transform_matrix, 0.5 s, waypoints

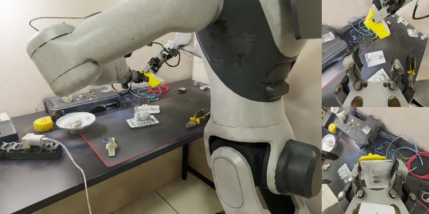R 514 6 155, 50 57 -65, 61 -77 -21, 89. L 400 129 151, 52 -74 -43, -73 -64 22, 82. Camera -419 628 420, 74 -56 -38, -61 -80 0
right matrix: 0.619 0.605 0.500 0.514 0.290 -0.768 0.571 0.006 0.729 -0.208 -0.652 0.155; gripper: 0.089
left matrix: 0.442 -0.734 0.515 0.400 -0.201 -0.641 -0.741 0.129 0.874 0.225 -0.431 0.151; gripper: 0.082

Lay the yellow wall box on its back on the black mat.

right matrix: 0.365 0.869 0.333 0.462 0.749 -0.487 0.450 -0.050 0.554 0.085 -0.828 0.128; gripper: 0.068
left matrix: 0.266 -0.935 0.234 0.353 -0.651 -0.353 -0.672 0.142 0.711 0.026 -0.703 0.143
